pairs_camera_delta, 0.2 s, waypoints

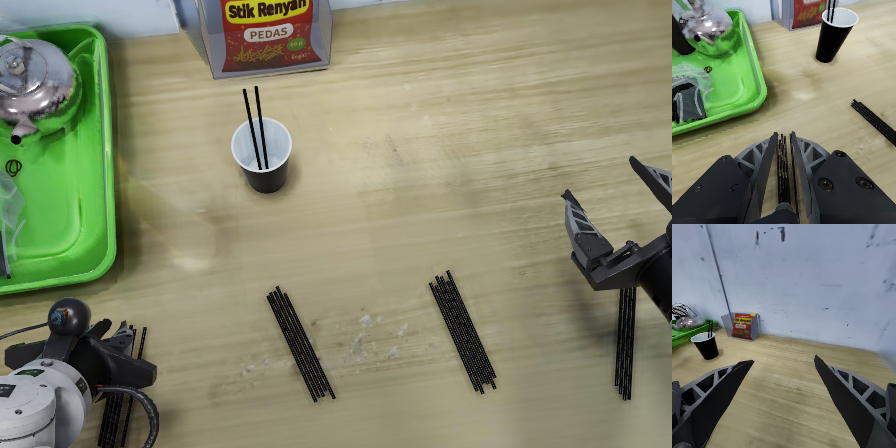R 276 -44 861, -39 -73 57, 91 -39 13, 82. L -245 113 915, 8 -26 96, 99 12 -5, 23. Camera 980, 0 -35 -94

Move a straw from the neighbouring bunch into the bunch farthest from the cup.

L: position x=-5 y=-48 z=-26 rotation rx=+6.6 ry=+0.4 rz=-0.1 grip=+42
